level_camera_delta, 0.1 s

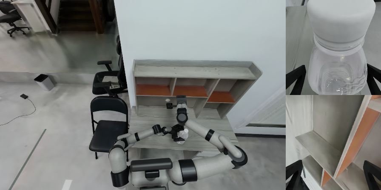R 297 768 588, 31 64 70, -12 -71 70, 89. L 322 994 427, 89 44 -12, -13 0 -99, 87. Camera 1135, -1 75 66, 100 1 0

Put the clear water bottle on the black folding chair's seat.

R500500500500500500499 L502498498500500499490
